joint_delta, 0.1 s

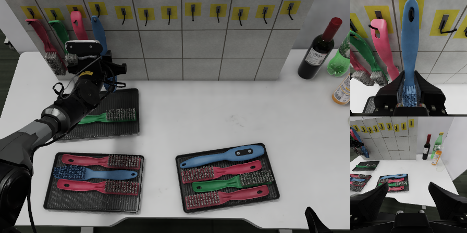R joints 7 1 -29 4 64 0, 102 -283 259, 86 16 -48, 13 -99 -10, 99. L joints -14 101 -61 -48 -18 41, 506 227 215, 91 0 -41, -1 -100 -1, 22. Camera -6 -2 853, 46 4 -89, 3 -100 -3

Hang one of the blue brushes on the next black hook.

L500500500496500504478
